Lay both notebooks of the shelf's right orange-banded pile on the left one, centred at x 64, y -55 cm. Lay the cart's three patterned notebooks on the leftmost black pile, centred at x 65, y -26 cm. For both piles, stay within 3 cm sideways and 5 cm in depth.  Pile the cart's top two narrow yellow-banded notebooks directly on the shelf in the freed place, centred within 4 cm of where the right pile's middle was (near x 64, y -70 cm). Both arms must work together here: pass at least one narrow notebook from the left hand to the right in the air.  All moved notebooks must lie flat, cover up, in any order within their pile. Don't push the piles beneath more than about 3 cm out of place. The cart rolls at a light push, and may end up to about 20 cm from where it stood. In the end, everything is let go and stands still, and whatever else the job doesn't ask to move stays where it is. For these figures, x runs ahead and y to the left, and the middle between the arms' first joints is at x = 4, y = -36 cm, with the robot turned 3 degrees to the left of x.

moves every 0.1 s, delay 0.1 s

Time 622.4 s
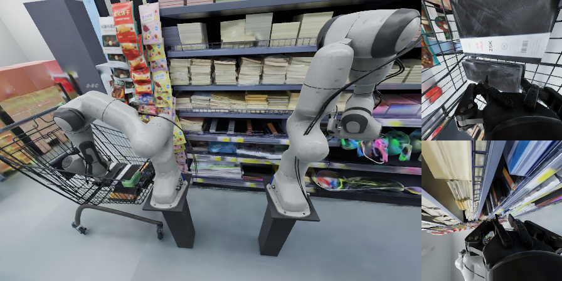C536 R627634449436535569523594474035e608510378 L297716441503590543481543412088e361564402

L498508513503500499500
L498508511
L498507508
L499505504
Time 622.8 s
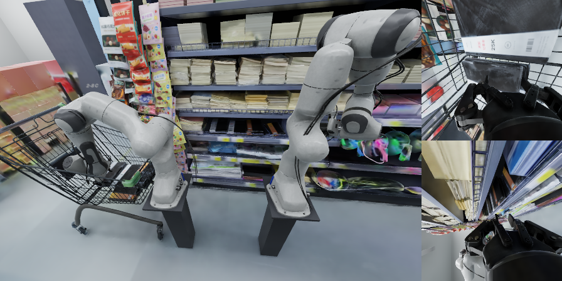C536 R627634449436535569523594474035e608510378 L297718444503589546481545413088e360566402

L500502503
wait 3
L500499503
L500499505501501500500
L501499508502501500500
L501498511
L501498513
L502498514503501500500
L502498516503501500500
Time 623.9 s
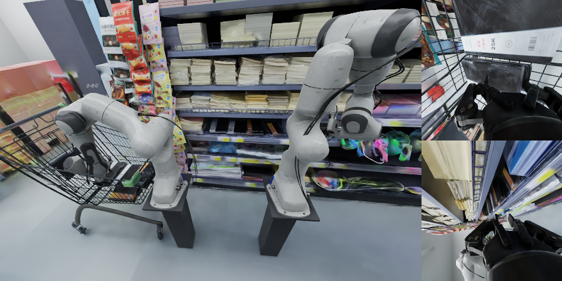C536 R627634449436535569523594474035e608510378 L297718445503588546481546413088e360567402

L502498517
L502497516
L502495515
L502493513
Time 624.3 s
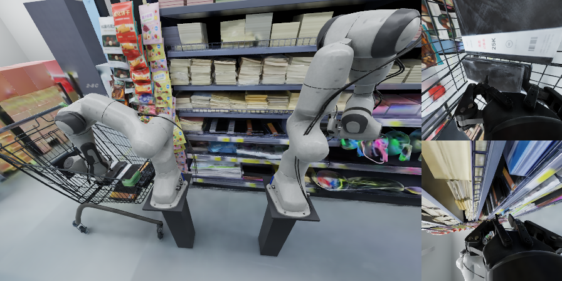C536 R627634449436535569523594474035e608510378 L297718447504588548481547414088e360567402

L501490511
L501488509
L500486508
L499483507
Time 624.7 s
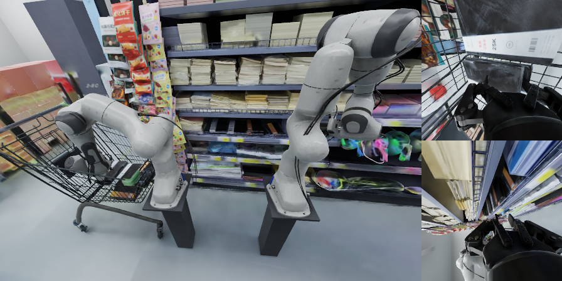C536 R627634449436535569523594474035e608510378 L297718448504588548481548414088e360567402

L499480507
L499477507
L499474507
L498471507
L499470507
L500469507
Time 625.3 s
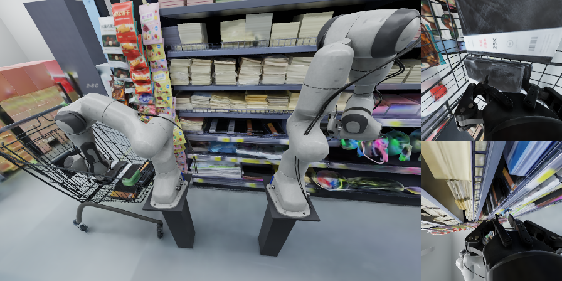C536 R627634449436535569523594474035e608510378 L296716449503587549480548415088e360566402

L502470506501500499500
L503474505
L504478504
L504482498
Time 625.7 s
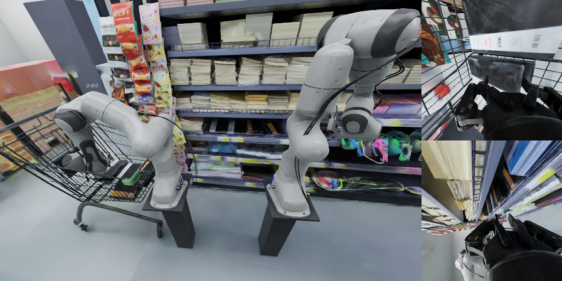C536 R627634449436535569523594474035e608510378 L296712452504586551479551416088e361564402

L503486492
L504486492
L504487492
L504491492
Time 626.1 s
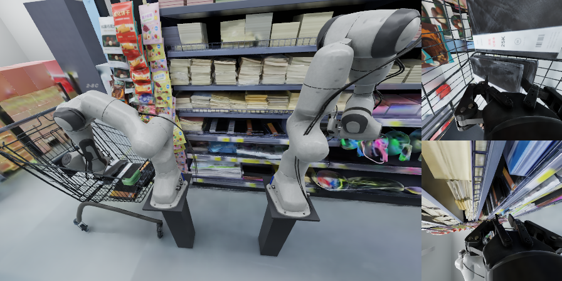C536 R627634449436535569523594474035e608510378 L296710452504586551480551416087e361562402

L504496492
L503500494
L502503495
L500505498
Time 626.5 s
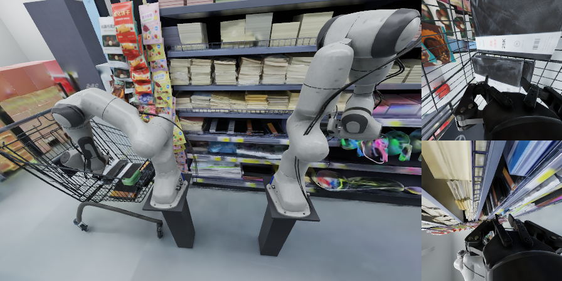C536 R627634449436535569523594474035e608510378 L297707450504587550481550415087e362559402

L499505500
L498504501
L498503501
L497503500
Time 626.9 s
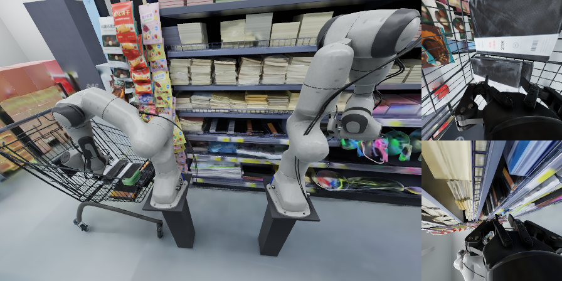C536 R627634449436535569523594474035e608510378 L297708450504587549481549415087e363559403

L497503500
L497503500
L497503501
L497503501
L498503501
L498502501
hold
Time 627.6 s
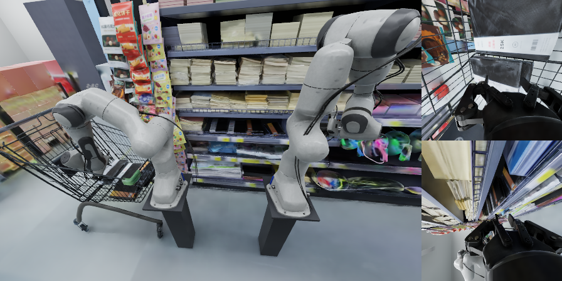C536 R627634449436535569523594474035e608510378 L297709450504587549481549415087e362560403

hold
hold
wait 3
L511505496496498500500
L518509492493497499500
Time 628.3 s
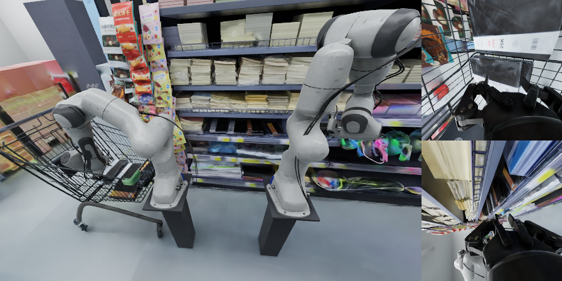C536 R627634449436535569523594474035e608510378 L297709450504587549482549415087e362560403

L521511490491496500500
L520510490492496500500
L516508490493497500500
L513507490494497500500
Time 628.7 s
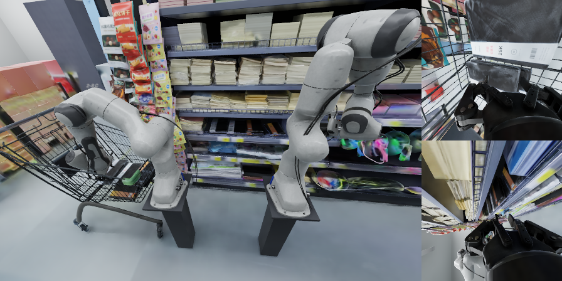C536 R627634449436535569523594474035e608510378 L302713449505589544484545412087e363560405

L511506490494497500500
L509505492495497501500
L508504495496498501500
L506502498497498502500
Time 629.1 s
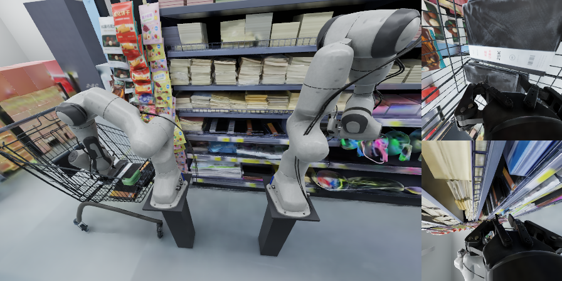C536 R627634449436535569523594474035e608510378 L304714449505591542486542411087e363560406

L504501499498498502500
L503500500498498502500
L502500501498498502500
L502500502499498502500
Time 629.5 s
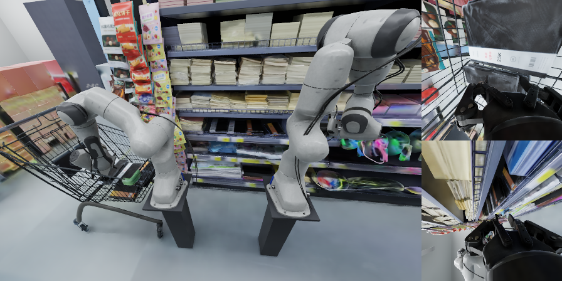C536 R627634449436535569523594474035e608510378 L305714450506591541485542410087e363560407

L502500503499498502500
L502499503499498502500
L502499504499497502500
L501499503499497502500
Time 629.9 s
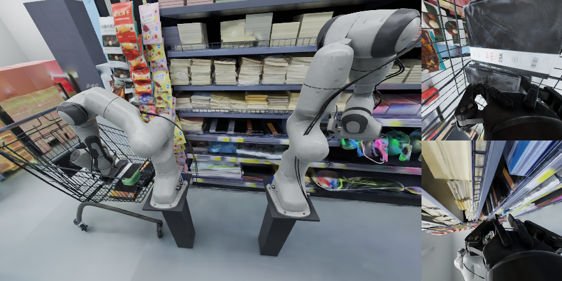C536 R627634449436535569523594474035e608510378 L305715450506591541485542410087e363560407

L501499503499498502500
L502499503
L502499503
L502499503
L502499503
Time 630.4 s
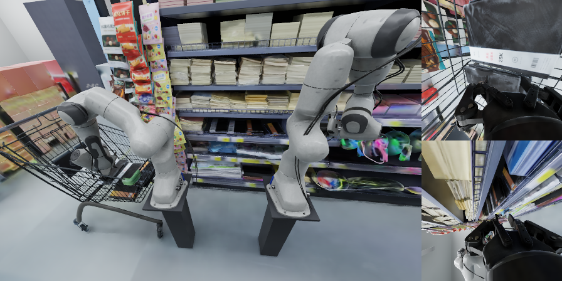C536 R627634449436535569523594474035e608510378 L305715450505591541486541410087e363560408

L502499503
L502499503
L502498503
L503498503
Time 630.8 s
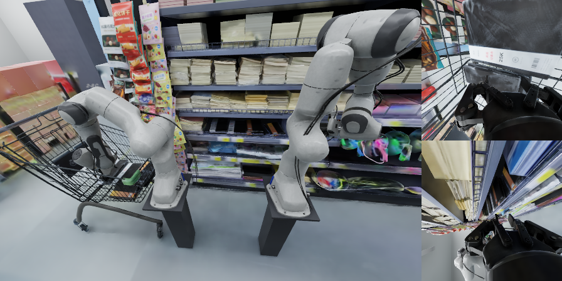C536 R627634449436535569523594474035e608510378 L305715450503592540487540409088e364560408

L503498503
L503498503
L502498503
L501498502
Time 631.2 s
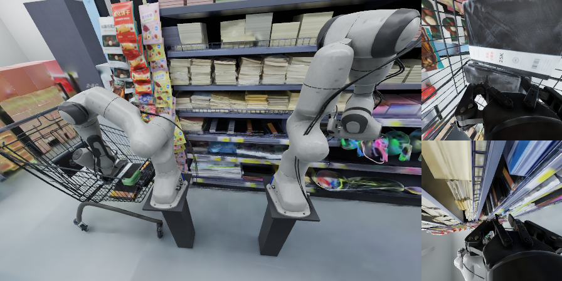C536 R627634449436535569523594474035e608510378 L305715450503592540487540409088e364560408

L501498502
L500498502
L500498502
L499498501
L499498501
L499498502
L500499504
L499496504
L499494504
L499492504
L498490504
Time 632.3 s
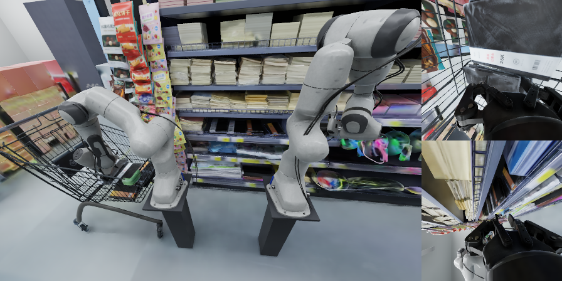C536 R627634449436535569523594474035e608510378 L306715451503592540486540410088e364559408

L497488504
L496486504
L495486504
L495486503
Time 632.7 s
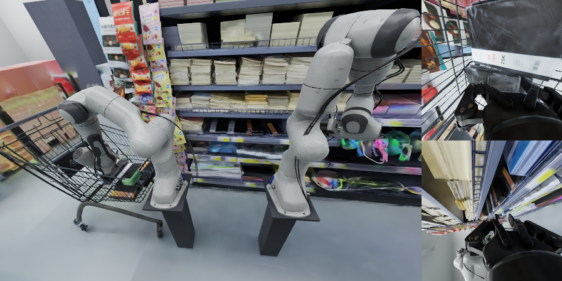C536 R627634449436535569523594474035e608510378 L307713451504591541486541410088e365558408

L495486504
L495486504
L495486504
L495486504
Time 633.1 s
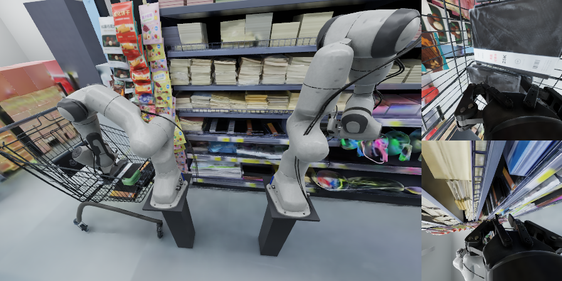C536 R627634449436535569523594474035e608510378 L307710452504591541485541410088e365556408

L495486504
L495486504
L496487504499497499500
L497488503499496499500
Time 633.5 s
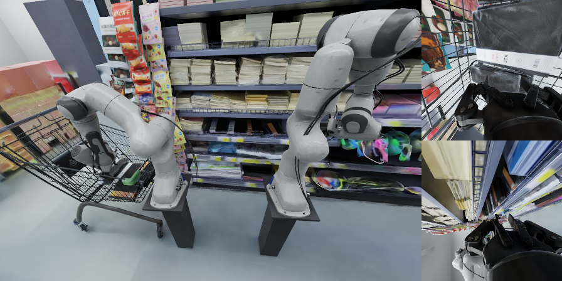C536 R627634449436535569523594474035e608510378 L307708452503591541485541410088e366554408

L498489503499496499500
L499490502499496500500
L500491501499495500500
L501493499499495500500
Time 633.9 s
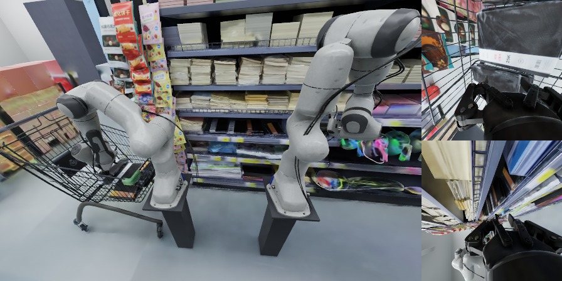C536 R627634449436535569523594474035e608510378 L308706453503591542487542410088e367553408

L501495498498494500500
L501496495497494500500
L502499490496493501500
L503501485495493501500
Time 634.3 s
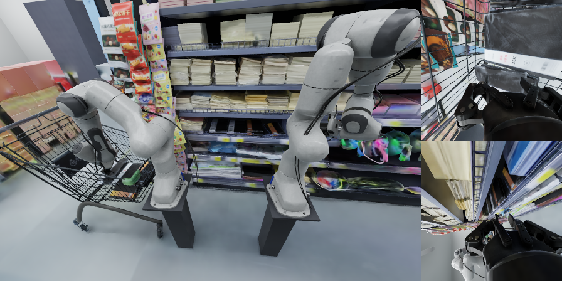C536 R627634449436535569523594474035e608510378 L309704457503590544490544411087e368551409

L504502484495493501500
L504501484495493501500
L502503483496494501500
L500505482496495501500
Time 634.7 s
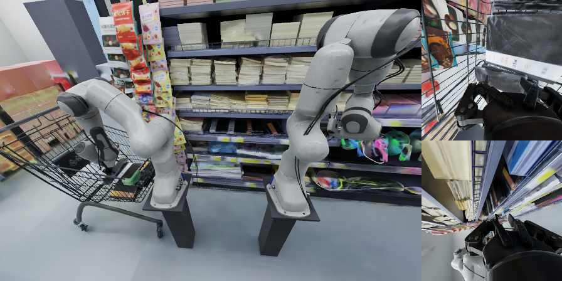C536 R627634449436535569523594474035e608510378 L311704457501590543493543410087e368551409

L498507480496496501500
L497509479496497501500
L496510479496497501500
L496512479496498501500
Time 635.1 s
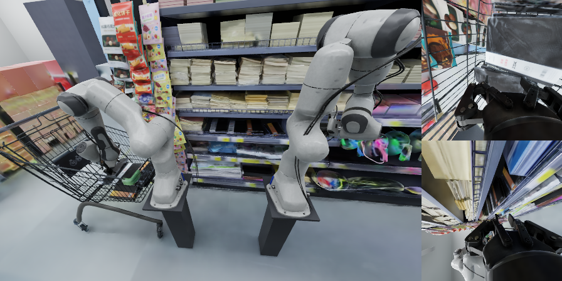C536 R627634449436535569523594474035e608510378 L312705456501590543495543410087e368551409

L496514478496498501500
L495515478496498502500
L494515476497498501500
L493513474497498501500
